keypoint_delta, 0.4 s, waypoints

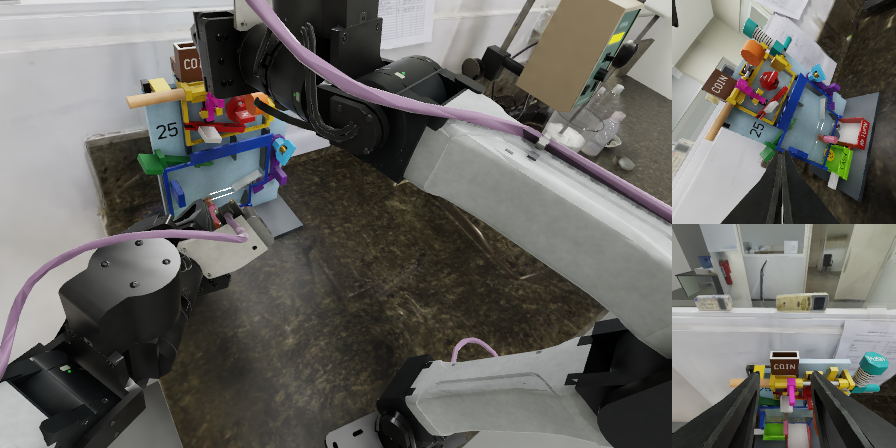R -85 191 413, -58 22 78, 80 0 60, 42. L -95 354 308, 2 11 99, 57 82 -10, 0. Camera 597, 15 74 66, 98 -20 0

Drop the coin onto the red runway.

R500501501467500475532501524 L500500501524533495476466503
